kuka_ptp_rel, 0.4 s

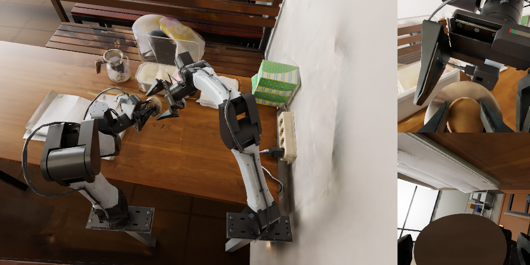R joints 31 136 120 -55 -59 94, 370 157 135, -29 82 -49, -85 -46 -27, 97. L joints 13 92 23 59 56 13, 363 171 143, 72 -68 -10, -69 -72 -8, 29. Camera -148 -18 823, 52 1 -86, 6 -100 3

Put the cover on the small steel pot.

R: PTP_REL {A1 -4.24, A2 -4.93, A3 -1.91, A4 -5.51, A5 3.25, A6 -13.53}
R: GRIP(98.2)
L: PTP_REL {A1 6.84, A2 -2.86, A3 6.61, A4 -15.46, A5 1.34, A6 3.14}
L: GRIP(24.3)
